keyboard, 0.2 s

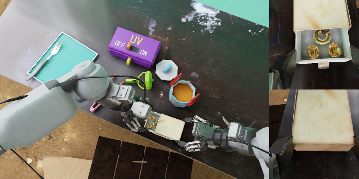R 144 848 112, -67 70 23, 32 0 95, 69. L 52 848 146, 55 81 -20, -34 0 -94, 64. Camera 863, 0 96 29, 100 0 0

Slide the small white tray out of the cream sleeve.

R> x10 L> a12 w4 x11
